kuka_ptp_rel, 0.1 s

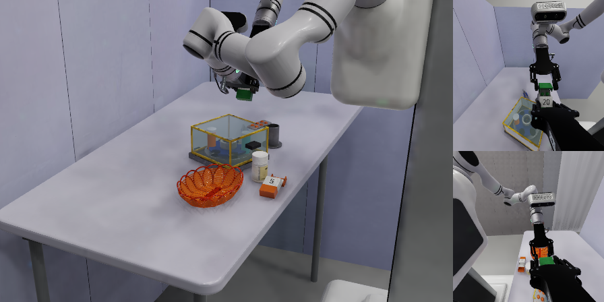R joints 30 93 -97 -90 -80 -79 118, 290 -14 254, -5 83 -55, 100 3 -4, 47. L joints -22 -89 107 94 81 66 -115, 289 17 210, 4 -84 -54, -100 -5 0, 36. Camera -151 1232 592, 34 -85 -39, -93 -37 1

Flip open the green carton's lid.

R: PTP_REL {A1 9.13, A2 -1.75, A3 -3.37, A4 -1.54, A5 -3.67, A6 -2.53, A7 11.10}
R: GRIP(47.9)
L: PTP_REL {A1 -0.02, A2 -0.07, A3 0.05, A4 0.01, A5 -0.01, A6 0.02, A7 -0.03}
L: GRIP(29.7)
